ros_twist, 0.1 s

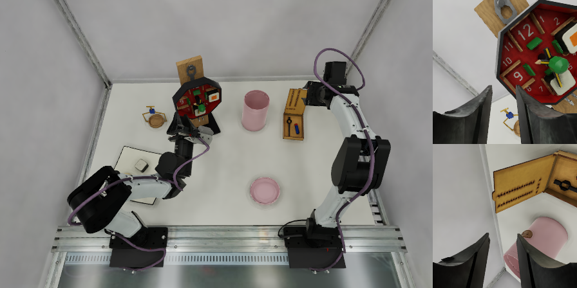R 491 -317 200, 65 -9 -75, -75 9 -66, 30. L 333 138 284, 95 -9 31, 13 -78 -61, 28. Camera -160 2 970, 49 3 -87, 0 -100 -3

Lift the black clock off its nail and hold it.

right_twist: {linear: {x: 0.000, y: 0.000, z: 0.000}, angular: {x: 0.00, y: 0.00, z: 0.00}}
right_gripper: {position: 0.030}
left_twist: {linear: {x: 0.081, y: -0.020, z: 0.015}, angular: {x: 0.24, y: -0.09, z: 0.00}}
left_gripper: {position: 0.028}
